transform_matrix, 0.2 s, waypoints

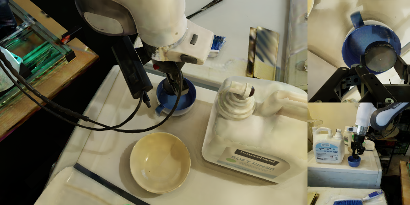R 547 282 171, 9 15 -98, -89 45 -1, 49. Camera 729 2 715, -30 33 -89, 75 67 0
matrix: -0.443 -0.892 0.089 0.547 -0.879 0.451 0.152 0.282 -0.176 -0.012 -0.984 0.171; gripper: 0.049

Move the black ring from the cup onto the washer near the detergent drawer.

matrix: -0.460 -0.885 0.074 0.545 -0.873 0.466 0.142 0.281 -0.160 0.001 -0.987 0.179; gripper: 0.009
